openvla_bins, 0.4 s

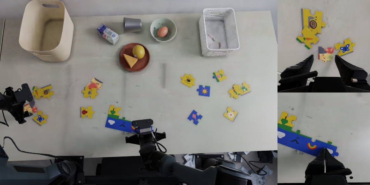R 24 170 801, -6 -18 98, 99 -11 4, 0. L -506 66 808, -1 21 98, 47 86 -19, 71. Camera 834, 0 -21 -98

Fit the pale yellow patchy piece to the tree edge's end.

128 128 128 128 128 128 0 128 128 128 128 128 125 180
